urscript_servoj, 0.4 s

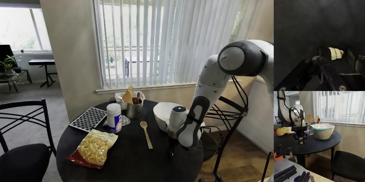R joints 9 30 4 -143 -23 174 -1, 420 128 16, 1 -1 -100, -61 79 -1, 44. Camera -89 521 736, 87 -26 -42, -28 -96 2
servoj([0.1546, 0.5297, 0.0676, -2.4955, -0.3999, 3.0420, -0.0237])
rq_move(127)

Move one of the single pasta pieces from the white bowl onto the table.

servoj([0.1621, 0.5364, 0.0611, -2.4954, -0.4014, 3.0498, -0.0199])
rq_move(246)
